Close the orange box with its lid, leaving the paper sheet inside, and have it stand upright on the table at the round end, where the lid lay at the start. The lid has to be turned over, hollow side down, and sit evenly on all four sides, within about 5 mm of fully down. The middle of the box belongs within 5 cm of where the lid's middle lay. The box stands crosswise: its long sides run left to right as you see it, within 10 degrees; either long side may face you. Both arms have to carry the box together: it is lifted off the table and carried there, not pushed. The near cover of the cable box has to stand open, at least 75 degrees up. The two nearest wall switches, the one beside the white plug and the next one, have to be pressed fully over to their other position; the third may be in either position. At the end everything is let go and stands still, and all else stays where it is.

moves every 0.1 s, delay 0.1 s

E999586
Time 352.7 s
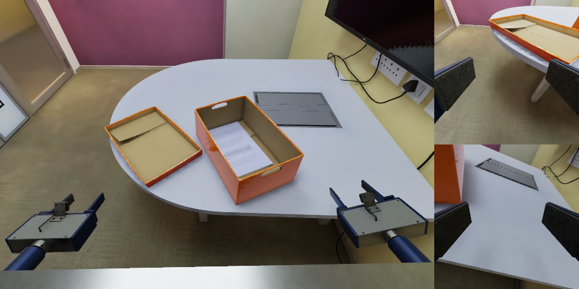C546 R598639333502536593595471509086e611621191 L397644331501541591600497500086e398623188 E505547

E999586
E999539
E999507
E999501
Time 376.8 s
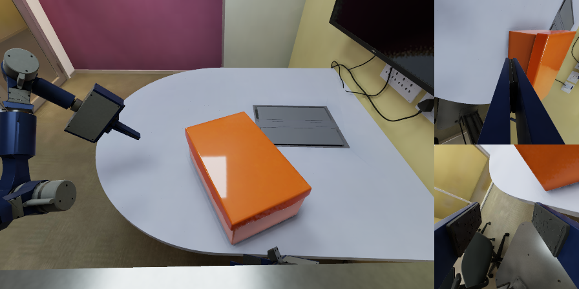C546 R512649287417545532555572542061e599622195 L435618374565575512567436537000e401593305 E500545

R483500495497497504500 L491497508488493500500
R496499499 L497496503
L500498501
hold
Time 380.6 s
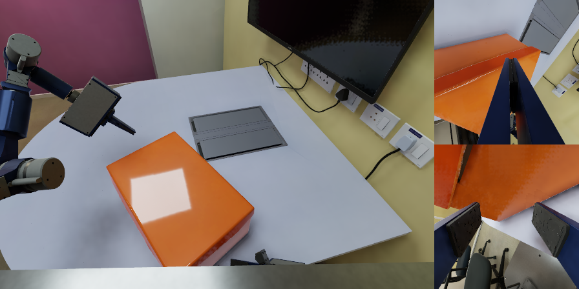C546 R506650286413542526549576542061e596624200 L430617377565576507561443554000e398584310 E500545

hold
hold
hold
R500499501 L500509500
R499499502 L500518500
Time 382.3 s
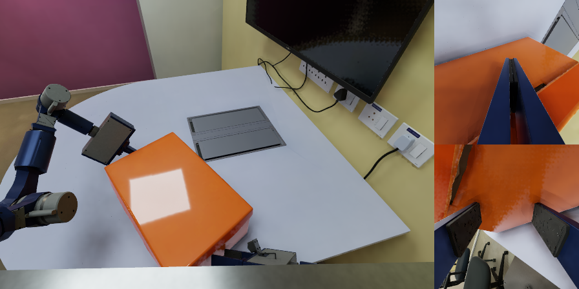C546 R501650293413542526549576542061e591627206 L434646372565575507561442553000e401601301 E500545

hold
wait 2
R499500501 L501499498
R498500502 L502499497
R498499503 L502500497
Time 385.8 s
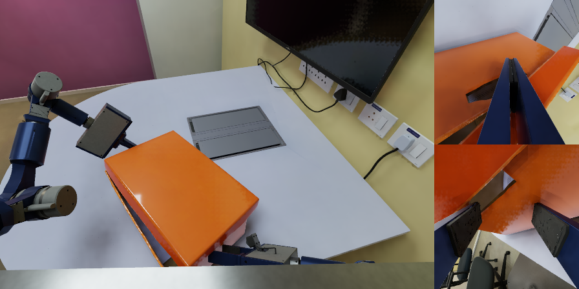C546 R500642292413542526550576542060e589628207 L434637373565575507561442554000e401598303 E500545

R500508495 L495509505
R504507493 L494511504
R508506491 L492513503
R507504492 L493512502
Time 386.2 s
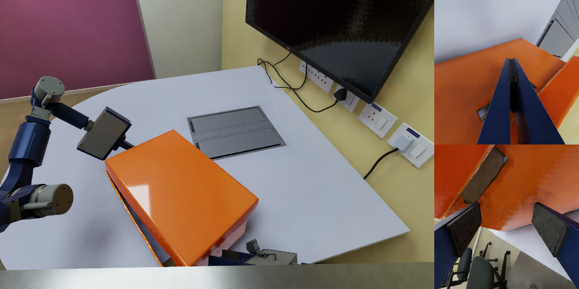C546 R500645290413541526549577542060e590626204 L431642374566575507561442554000e399597303 E500545

R506503494 L494510502
R504501497 L497505501
hold
hold
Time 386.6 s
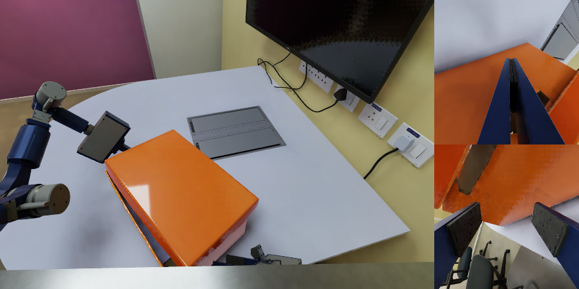C546 R503646288413542526549577541060e594625202 L429646375565575507561442554000e397597303 E500545

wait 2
R515497510
R531495519
R545494527
R553492532
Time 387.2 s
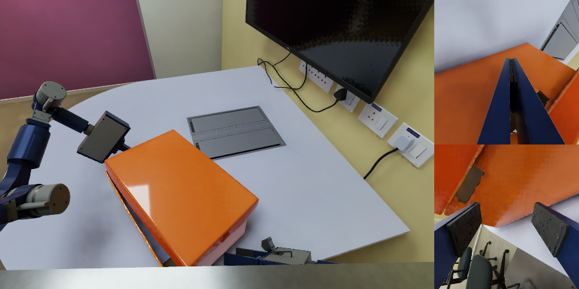C546 R512645294413541526549577541060e599628208 L429646375566575507561442554000e397597303 E500545

R553491537
R551492539
R550491541
R549491543
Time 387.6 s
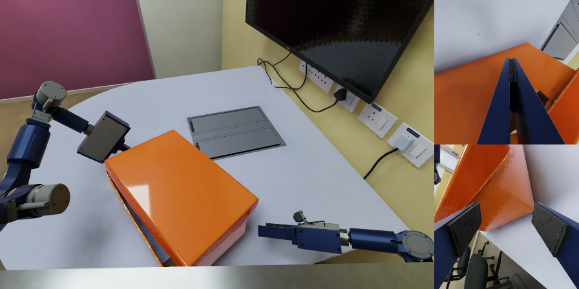C546 R534641310413541526549577542060e613631224 L429646375566575507561442554000e397597303 E500545

R529492544
R510494544
R483495545
R461497546
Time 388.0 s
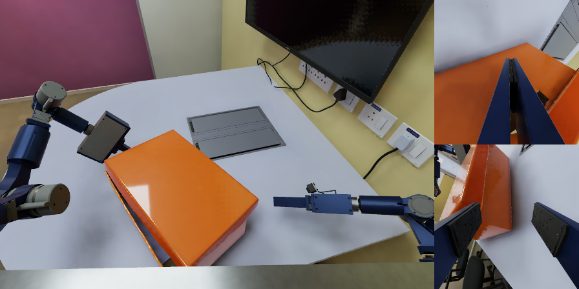C546 R543639330413542526550576541060e618631244 L429646375566575507561442554000e397597303 E500545

R454496545
R455496544
R462496527
R468497512
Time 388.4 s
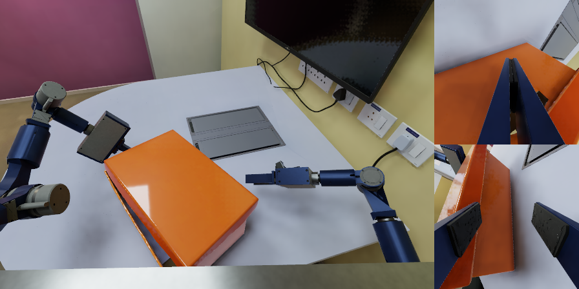C546 R525639347413542527550576542060e607631262 L429646374566575507561442554000e397597303 E500545

R478499501
R486499495
R490499493
R492499493
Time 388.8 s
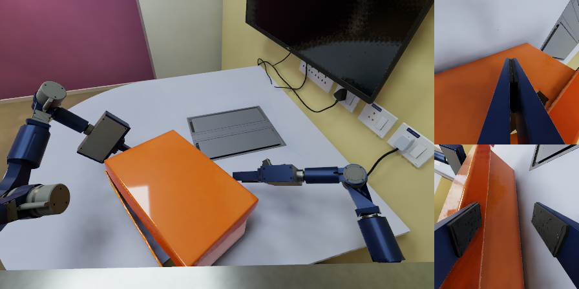C546 R516639348413542527550576542060e601631264 L429646375566575507561442554000e397597303 E500545

R492499494
R492500494
R492500494
R492500493
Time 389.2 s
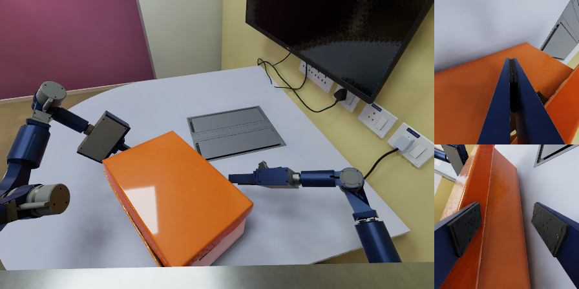C546 R513638345413542527550576541060e600632262 L429646375566575507561442554000e397597303 E500545

R493499494
R495499496
R497500498
hold
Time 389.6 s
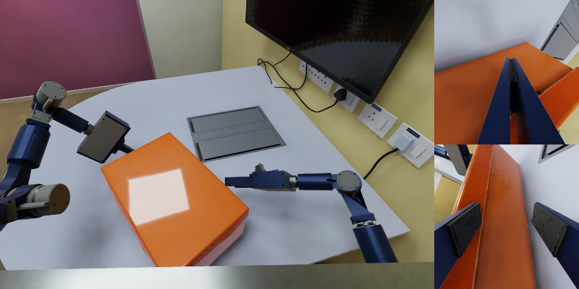C546 R510639343413542527550576542060e599632260 L429646375566575507561442554000e397597303 E500545

hold
hold
R509500503
R518501508
R527501504
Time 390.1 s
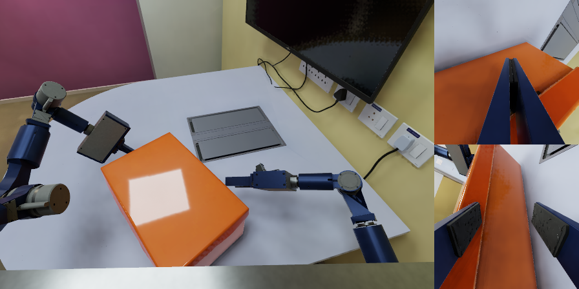C546 R512638343413541526549577542060e600632260 L429646375566575507561442554000e397597303 E500545

R533501497
R537504480
R539505465
R540506459
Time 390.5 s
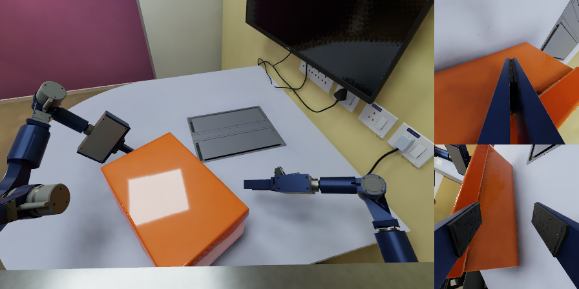C546 R527639339413541527549577542060e609632254 L429646375566575507561442554000e397597303 E500545

R540505457
R526506458
R513508459
R487509461
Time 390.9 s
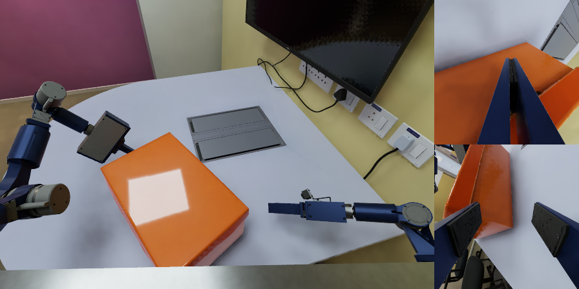C546 R541642321413542527549576542060e618631235 L429646375566575507561442554000e397597303 E500545

R465509464
R457508464
R455509464
R454509465 L498500499
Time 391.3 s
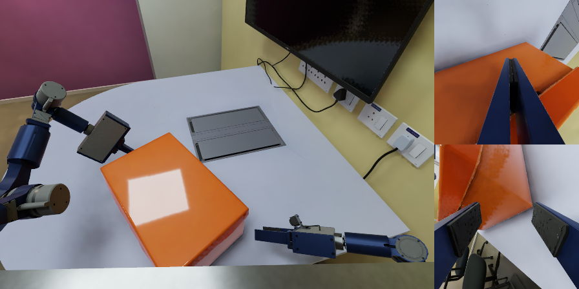C546 R527646305413542526550576542060e611630218 L429646375566575507561442554000e397597303 E500545

R455509465 L497502498
R457507469 L496502498
R460505473 L496502498500499501500
R468503484 L498502497
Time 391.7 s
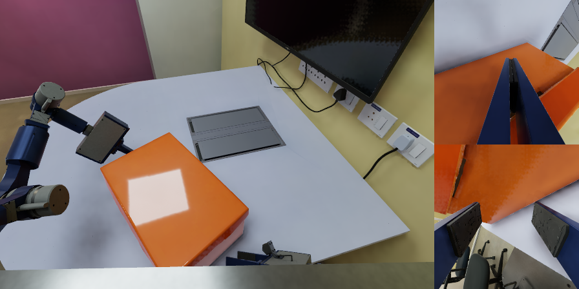C546 R509650290413542526549576542060e599626204 L428646374565576507561442554000e397598302 E500545

R475501494 L501502495
R483500504 L504501493
R488499510 L506500492
R490499511 L506500492
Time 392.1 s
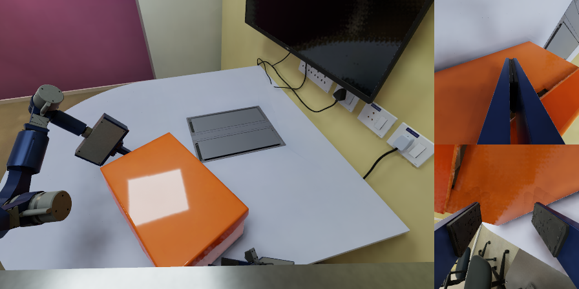C546 R499651288413542526549576542060e591625202 L428647372565576508561442554000e398601300 E500545

R492499510 L505501493
R496499505 L502501497
L500500499
hold
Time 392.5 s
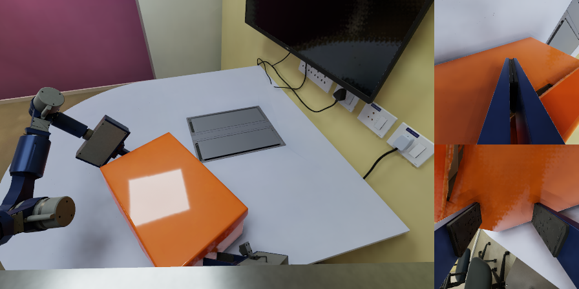C546 R496651291413542526549576542060e588627205 L430647370564576509561442554000e399603299 E500545

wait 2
R499500501 L501499499
R498500502 L502499498
R498499503 L503500497
R499499503 L503500497
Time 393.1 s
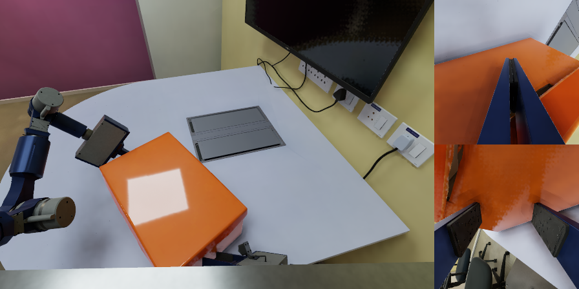C546 R496651291413542526549577541060e587627205 L429647371564576510561442554000e399604298 E500545

L502499497
L502499497
L503500497
L502499497
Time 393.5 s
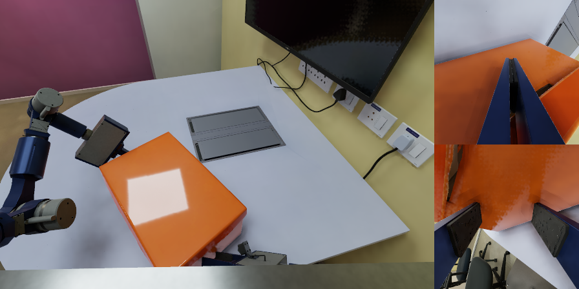C546 R496651291413542525549577541060e587627206 L429647371563577511561442554000e400604298 E500545

R501500501 L502499497
L502500497
R500499500 L502499497
L503499497
L502499497
L502499498
L502500497
L502499497
L502499498
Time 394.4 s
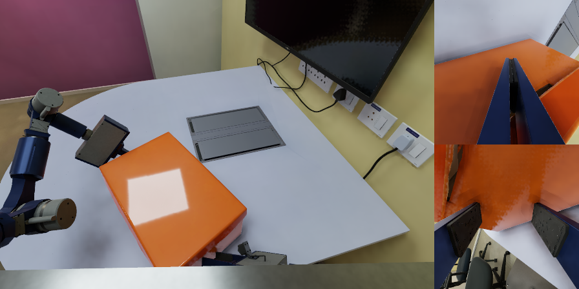C546 R496651291413542525549577541060e587627205 L429647371563577511561442555000e400604298 E500545

R500497501 L502498497
R500496502 L503495497
R499493502 L503493498
R499491502 L502491497
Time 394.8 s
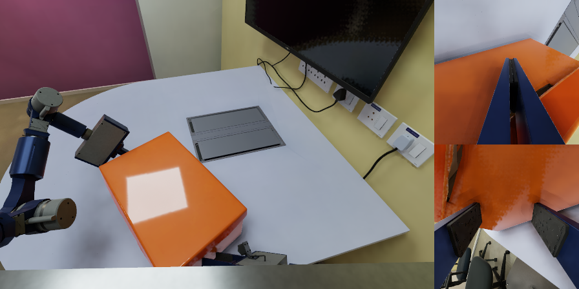C546 R496651291413543525549576541060e587627206 L429646371563577510561442554000e400604298 E500545

R500492502 L502492497
R500491503 L502493498
R500494503 L502495498
R499497502 L502498497
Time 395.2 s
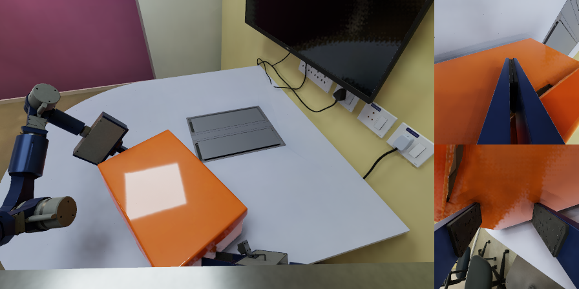C546 R496649291413543524550576542060e586627206 L429643370563577510561442554000e400603299 E500545

R499497502 L503499497
R500497503 L503499497
R500498502 L502499497
R500497502 L502499497
R500497503 L503499497
R500497503 L502499497
R500497502 L502499497
R500497502 L503499497
R500497502 L502500497
R500497503 L502499497
R500497503 L502499497
R500497502 L502499497
R500491502 L502493497
R500485503 L502487497
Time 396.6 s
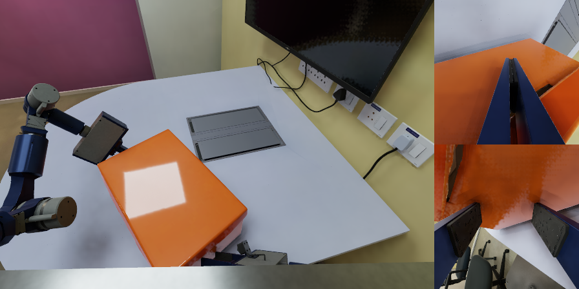C546 R495648290413543524550576542060e586627206 L429642370563577511561442554000e400603299 E500545

R499482503 L503484498
R499480502 L503482498
R500487503 L503489497
R500495503 L502497497
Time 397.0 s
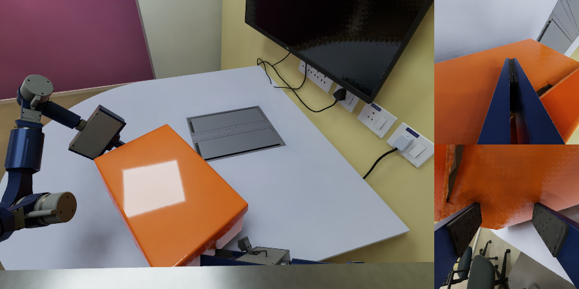C546 R495642290413544524550576542060e584627207 L429636371563577511561442554000e400601300 E500545

R500497502 L502499497
R500497502 L502499497
R500497502 L502499497
R500497502 L502498497
R500497503 L502499497
R500497503 L503499497
R500498502 L503499497
R500497502 L502499497
R500497502 L502499497
R500497503 L502499497
R500497503 L502499497 B502502505
R500497502 L502499497 B504505511
R500497502 L503499497 B505507516
R500497502 L503499497 B506509518
